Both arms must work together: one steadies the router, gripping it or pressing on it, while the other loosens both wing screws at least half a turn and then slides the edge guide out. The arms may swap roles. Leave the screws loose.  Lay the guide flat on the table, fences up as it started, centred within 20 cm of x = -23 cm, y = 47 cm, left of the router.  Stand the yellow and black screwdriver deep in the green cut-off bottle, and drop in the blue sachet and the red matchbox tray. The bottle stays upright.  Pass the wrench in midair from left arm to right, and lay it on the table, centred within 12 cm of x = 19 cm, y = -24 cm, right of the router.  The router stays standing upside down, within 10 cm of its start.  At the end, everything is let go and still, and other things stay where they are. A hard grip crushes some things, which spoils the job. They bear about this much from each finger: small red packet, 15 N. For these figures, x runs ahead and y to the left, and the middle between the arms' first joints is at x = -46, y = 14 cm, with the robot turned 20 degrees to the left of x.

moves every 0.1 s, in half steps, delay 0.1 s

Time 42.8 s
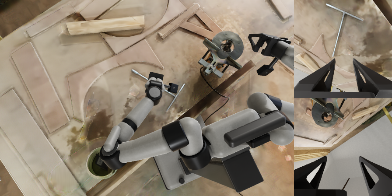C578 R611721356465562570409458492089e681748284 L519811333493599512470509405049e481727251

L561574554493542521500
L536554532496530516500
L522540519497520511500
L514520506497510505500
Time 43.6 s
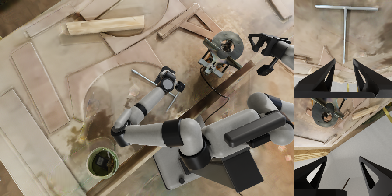C578 R611721356465562570409458492089e681748284 L527823342483598511449501414049e486740266

L504504493
L503502495
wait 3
L502518499
L502536499
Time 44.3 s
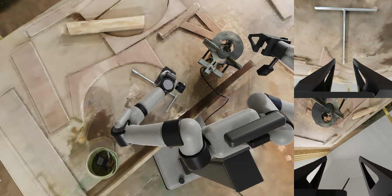C578 R611721356465562570409458492089e681748284 L527824341482598511448500414049e487742267

L502568499
L508590500
L510590499
L512578499e524558497
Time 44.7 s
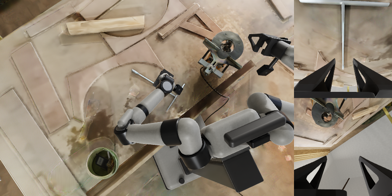C578 R611721356465562570409458492089e681748284 L526837341481598510449499414049e489747268

L511552503e519546495
L507538504
L504526507
L499520513
